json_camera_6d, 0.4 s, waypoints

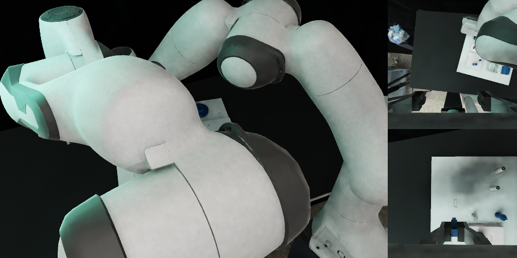R -195 0 1244, -1 69 73, 97 -16 16, 8. L -221 5 869, -2 69 73, 89 -32 33, 78. Camera 961, 0 -69 -72
{"right": {"position": [-0.195, 0.000, 1.244], "rotation": [-0.225, -0.708, 0.669, 0.974, -0.158, 0.160], "gripper": 0.008}, "left": {"position": [-0.221, 0.005, 0.869], "rotation": [-0.457, -0.653, 0.604, 0.889, -0.321, 0.326], "gripper": 0.078}}

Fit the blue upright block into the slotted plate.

{"right": {"position": [-0.166, 0.040, 1.228], "rotation": [-0.216, -0.706, 0.674, 0.976, -0.157, 0.148], "gripper": 0.000}, "left": {"position": [-0.221, 0.005, 0.869], "rotation": [-0.457, -0.653, 0.604, 0.889, -0.321, 0.326], "gripper": 0.078}}
